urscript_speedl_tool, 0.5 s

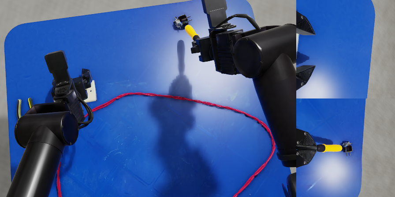R 145 876 368, -11 90 42, 97 0 24, 5. L -233 1003 316, -16 80 58, 96 0 27, 63. Camera 1028, 0 97 24, 100 0 0

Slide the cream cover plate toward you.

speedl(in_tool([0.000, -0.004, -0.002, 0.01, 0.00, 0.00]), a=5) # right
rq_move(255) # right
speedl(in_tool([-0.014, -0.001, 0.020, 0.00, 0.00, 0.00]), a=5) # left
rq_move(96) # left
